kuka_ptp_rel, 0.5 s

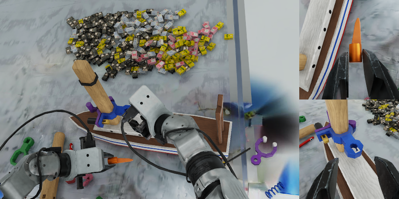R joints -37 -18 37 32 24 4 26, 351 13 126, 50 75 -42, 82 -57 -2, 43. L joints -8 39 -29 -9 17 12 -40, 248 71 82, 40 -58 -71, -91 -18 -36, 15. Camera 0 -198 717, 53 25 -81, 14 -97 -21

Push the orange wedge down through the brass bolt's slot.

R: PTP_REL {A1 -1.85, A2 2.86, A3 -1.47, A4 11.89, A5 -0.71, A6 -11.34, A7 5.43}
R: GRIP(44.2)
L: PTP_REL {A1 -7.41, A2 6.99, A3 -2.74, A4 -2.75, A5 6.41, A6 -7.21, A7 -4.63}
L: GRIP(0.0)
